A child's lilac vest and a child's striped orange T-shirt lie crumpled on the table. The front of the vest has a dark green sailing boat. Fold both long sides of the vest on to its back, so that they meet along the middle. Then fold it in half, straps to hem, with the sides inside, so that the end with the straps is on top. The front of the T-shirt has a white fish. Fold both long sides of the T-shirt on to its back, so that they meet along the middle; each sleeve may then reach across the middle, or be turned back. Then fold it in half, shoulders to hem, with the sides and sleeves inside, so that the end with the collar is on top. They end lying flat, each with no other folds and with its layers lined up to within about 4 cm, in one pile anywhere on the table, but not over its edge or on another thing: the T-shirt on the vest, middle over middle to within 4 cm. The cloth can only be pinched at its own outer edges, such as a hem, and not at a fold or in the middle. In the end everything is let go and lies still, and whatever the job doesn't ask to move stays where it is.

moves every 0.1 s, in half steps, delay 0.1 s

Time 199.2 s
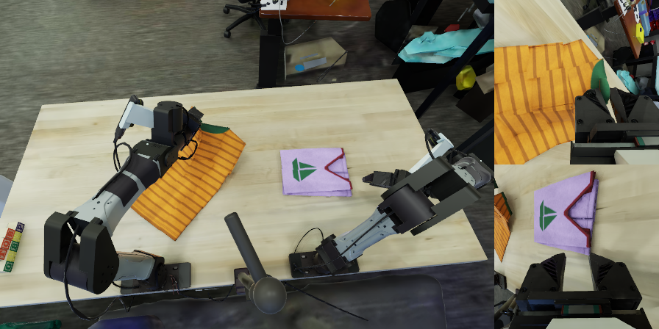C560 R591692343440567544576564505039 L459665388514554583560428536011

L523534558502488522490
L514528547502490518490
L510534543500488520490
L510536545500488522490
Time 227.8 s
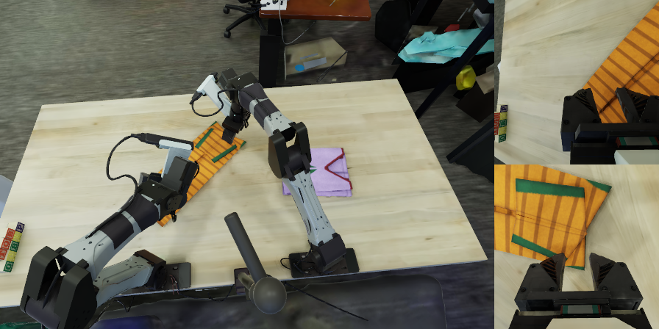C560 R486706397482598504545504589041 L428688347452565559584553510039

R491480507506500505500 L455496462523452470500
R494492505 L455504460521452470500
R494498503 L457512458521454470500
R496498502 L461516459521454470500
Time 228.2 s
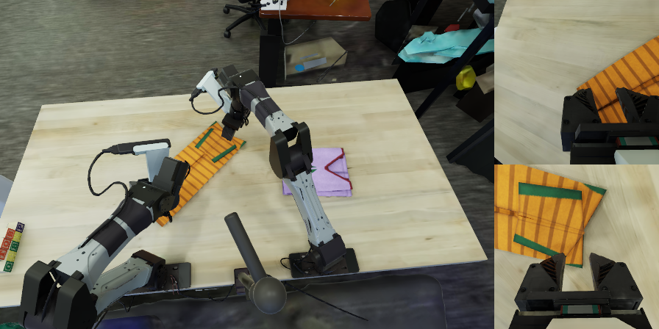C560 R485702399480598507545502590041 L421687343447565554585536539039

R496500500 L463520459521454470500
R496500500 L463520461521456468500
L463524461521456468500
L465524463521456468500
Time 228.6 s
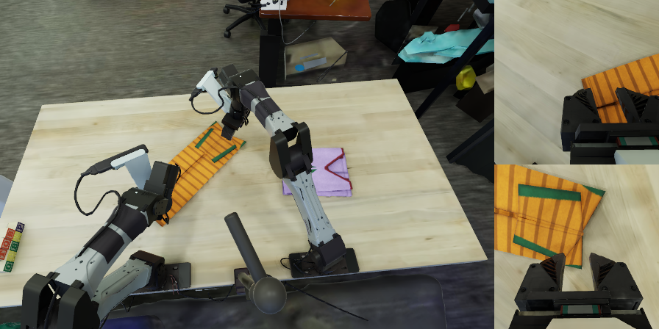C560 R485702399480598508544502590041 L415690338445568549577519560039

L478530474516468475500
L489532485512478483500
L497530492509488489500
R500504496 L498522498509492491500
